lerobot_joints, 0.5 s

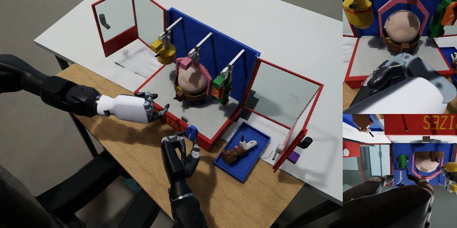R joints -24 -42 36 -18 -130 -6 -14, 452 -134 150, 98 8 -20, -8 100 0, 28, tips -22 105 164, -24 153 181, -27 98 112, -47 103 114, -63 103 107. L joints -50 37 -69 -11 118 7 -5, 489 9 141, 86 -10 -50, -6 -99 10, 41, tips 48 105 159, 50 169 163, 42 111 102, 62 113 95, 78 117 89. Camera 156 -340 821, 40 37 -84, 68 -74 0
{"right_j1.pos": -23.6, "right_j2.pos": -41.7, "right_j3.pos": 35.8, "right_j4.pos": -18.0, "right_j5.pos": -130.2, "right_j6.pos": -6.3, "right_j7.pos": -14.0, "right_grip.pos": 39, "right_thumb_x.pos": -22.2, "right_thumb_y.pos": 105.0, "right_thumb_z.pos": 164.1, "right_index_x.pos": -24.0, "right_index_y.pos": 153.4, "right_index_z.pos": 180.8, "right_middle_x.pos": -27.0, "right_middle_y.pos": 97.7, "right_middle_z.pos": 112.0, "right_ring_x.pos": -46.5, "right_ring_y.pos": 102.7, "right_ring_z.pos": 113.6, "right_little_x.pos": -63.5, "right_little_y.pos": 102.8, "right_little_z.pos": 107.3, "left_j1.pos": -50.2, "left_j2.pos": 37.1, "left_j3.pos": -68.9, "left_j4.pos": -10.5, "left_j5.pos": 118.1, "left_j6.pos": 7.0, "left_j7.pos": -4.7, "left_grip.pos": 57, "left_thumb_x.pos": 48.0, "left_thumb_y.pos": 104.7, "left_thumb_z.pos": 158.6, "left_index_x.pos": 49.6, "left_index_y.pos": 169.1, "left_index_z.pos": 163.0, "left_middle_x.pos": 41.9, "left_middle_y.pos": 110.8, "left_middle_z.pos": 102.4, "left_ring_x.pos": 61.7, "left_ring_y.pos": 113.0, "left_ring_z.pos": 95.2, "left_little_x.pos": 77.5, "left_little_y.pos": 117.3, "left_little_z.pos": 89.1}

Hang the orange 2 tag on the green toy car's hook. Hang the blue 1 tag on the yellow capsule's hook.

{"right_j1.pos": -31.6, "right_j2.pos": -33.5, "right_j3.pos": 42.7, "right_j4.pos": -17.6, "right_j5.pos": -131.9, "right_j6.pos": -9.5, "right_j7.pos": -4.9, "right_grip.pos": 0, "right_thumb_x.pos": -22.2, "right_thumb_y.pos": 104.9, "right_thumb_z.pos": 164.2, "right_index_x.pos": -24.0, "right_index_y.pos": 153.1, "right_index_z.pos": 180.8, "right_middle_x.pos": -27.0, "right_middle_y.pos": 97.7, "right_middle_z.pos": 112.0, "right_ring_x.pos": -46.5, "right_ring_y.pos": 102.7, "right_ring_z.pos": 113.6, "right_little_x.pos": -63.4, "right_little_y.pos": 102.8, "right_little_z.pos": 107.1, "left_j1.pos": -40.8, "left_j2.pos": 41.8, "left_j3.pos": -67.1, "left_j4.pos": -11.2, "left_j5.pos": 124.7, "left_j6.pos": 10.8, "left_j7.pos": -0.3, "left_grip.pos": 66, "left_thumb_x.pos": 48.0, "left_thumb_y.pos": 104.8, "left_thumb_z.pos": 158.6, "left_index_x.pos": 49.6, "left_index_y.pos": 169.0, "left_index_z.pos": 163.0, "left_middle_x.pos": 41.9, "left_middle_y.pos": 110.8, "left_middle_z.pos": 102.4, "left_ring_x.pos": 61.7, "left_ring_y.pos": 113.0, "left_ring_z.pos": 95.2, "left_little_x.pos": 77.5, "left_little_y.pos": 117.3, "left_little_z.pos": 89.1}
